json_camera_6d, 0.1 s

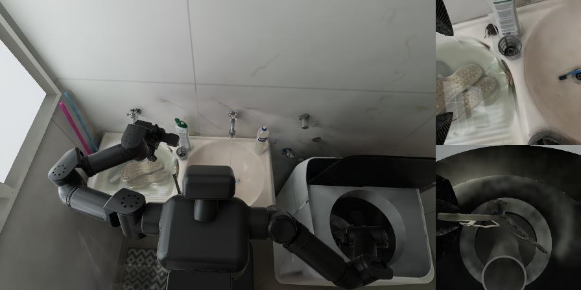R 634 499 1337, -1 40 91, 100 4 -1, 24. L -281 25 1279, 3 36 93, -26 90 -34, 95. Camera 1363, 1 -49 -87
{"right": {"position": [0.634, 0.499, 1.337], "rotation": [0.046, -0.913, 0.405, 0.999, 0.045, -0.013], "gripper": 0.024}, "left": {"position": [-0.281, 0.025, 1.279], "rotation": [0.965, 0.232, -0.120, -0.260, 0.903, -0.343], "gripper": 0.095}}

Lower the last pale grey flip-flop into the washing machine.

{"right": {"position": [0.634, 0.500, 1.335], "rotation": [0.047, -0.913, 0.405, 0.999, 0.045, -0.015], "gripper": 0.052}, "left": {"position": [-0.281, 0.025, 1.279], "rotation": [0.965, 0.232, -0.119, -0.259, 0.903, -0.342], "gripper": 0.094}}
